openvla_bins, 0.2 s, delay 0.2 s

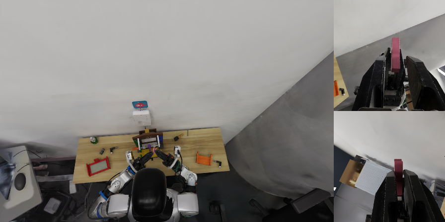R -55 207 903, -80 -59 -6, -9 2 100, 8. L -80 215 898, 78 -62 8, 8 -2 -100, 20. Camera 1205, 2 -43 -90

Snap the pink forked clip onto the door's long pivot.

128 128 127 128 127 128 0 127 127 128 128 128 127 0
